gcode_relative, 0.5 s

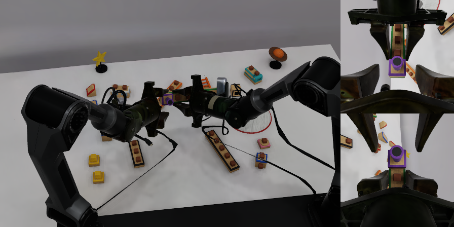R 360 35 188, 67 62 -39, 52 -3 85, 31. L 322 82 212, 73 -53 -44, -51 1 -86, 57. Camera -489 151 1047, 68 -7 -73, -11 -99 0

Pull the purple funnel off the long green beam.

T1 G91 G1 X0.0 Y0.0 Z0.0 A0.0 B0.0 C0.0 S0.0
T2 G91 G1 X10.4 Y-7.8 Z-7.2 A0.0 B0.0 C0.0 S55.8
